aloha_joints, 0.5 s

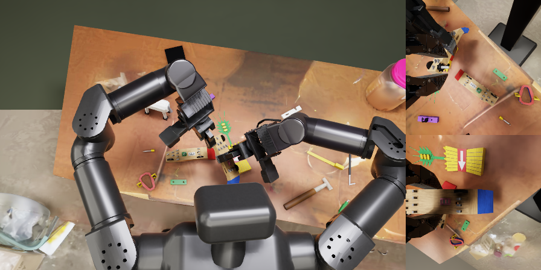R joints -87 -50 104 -115 51 -38 27, 332 -31 142, 4 52 -85, -50 75 43, 46. L joints -95 25 -92 -83 -30 -80 -50, 363 31 230, -12 -17 -98, 77 61 -19, 33. Camera 13 58 1315, 32 -1 -95, -1 -100 1
[-1.656, 0.430, -1.612, -1.455, -0.517, -1.405, -0.865, 0.32, -1.515, -0.874, 1.819, -1.999, 0.895, -0.657, 0.466, 0.45]

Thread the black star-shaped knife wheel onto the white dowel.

[-1.708, 0.437, -1.656, -1.470, -0.533, -1.389, -0.807, 0.35, -1.536, -0.898, 1.828, -2.007, 0.906, -0.676, 0.452, 0.00]
